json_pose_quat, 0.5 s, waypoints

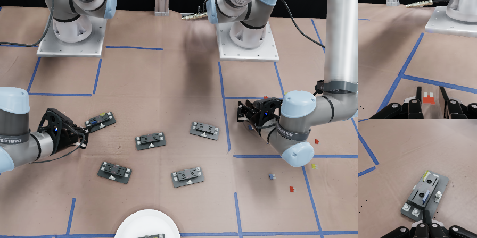R 469 -239 20, -60 42 -68, 57 82 0, 0. L 360 306 28, -84 -22 -49, -25 97 0, 25. Camera 871 14 798, -50 6 -86, 2 100 6
{"right": {"position": [0.469, -0.239, 0.020], "rotation": [0.382, -0.275, -0.874, -0.120], "gripper": 0.000}, "left": {"position": [0.360, 0.306, 0.028], "rotation": [0.499, 0.108, -0.857, 0.063], "gripper": 0.025}}

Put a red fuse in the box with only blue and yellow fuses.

{"left": {"position": [0.361, 0.305, 0.017], "rotation": [0.501, 0.089, -0.859, 0.051], "gripper": 0.022}}
